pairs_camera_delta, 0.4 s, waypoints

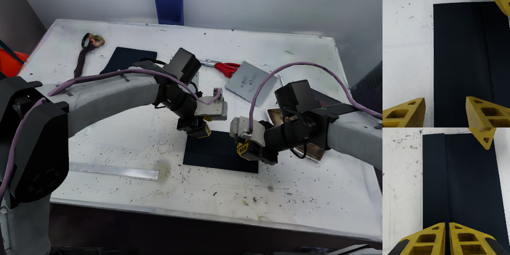R 133 58 569, -60 30 74, 15 -87 48, 3. L 47 -7 612, 61 44 66, -14 88 -46, 37. Camera 600, 0 -48 -88

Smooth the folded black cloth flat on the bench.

R: position x=+11 y=+9 z=-7 rotation rx=-0.1 ry=-3.2 rz=-0.2 grip=-1 | L: position x=+12 y=-4 z=+2 rotation rx=-1.5 ry=-3.1 rz=+0.8 grip=+1
